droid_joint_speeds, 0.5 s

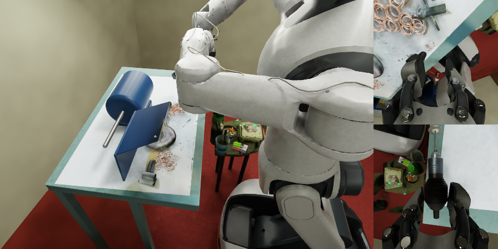R joints 53 -37 -86 -83 -78 -48 -49, 357 -383 63, -13 49 -86, 97 26 1, 44. L joints -2 -105 4 -65 -3 38 -81, 332 -156 62, -3 -1 -100, -65 -76 3, 32. Camera 186 579 626, 18 -71 -68, -97 -25 0

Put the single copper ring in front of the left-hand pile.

[0.01, -0.14, -0.16, 0.00, 0.13, 0.13, -0.04, 1.00, -0.04, -0.03, 0.17, 0.03, -0.22, -0.02, 0.19, 0.74]
